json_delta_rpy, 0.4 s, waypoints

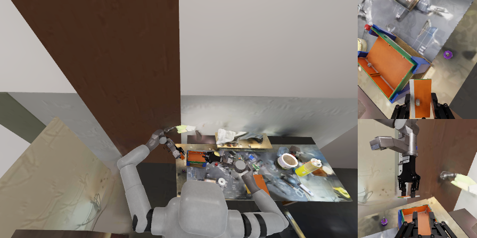R 441 -97 195, 38 91 -18, 92 -37 9, 19. L 476 78 106, -15 -55 -82, -56 74 -39, 35. Camera -63 66 1197, 65 3 -76, 4 -100 -1

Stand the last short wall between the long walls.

{"right": {"position": {"x": 0.4, "y": -0.4, "z": -0.2}, "rotation": {"roll": 0.0, "pitch": 0.0, "yaw": -0.1}, "grip": 0.28}, "left": {"position": {"x": -5.6, "y": -14.4, "z": 32.0}, "rotation": {"roll": -19.1, "pitch": 17.6, "yaw": 18.2}, "grip": 0.00}}
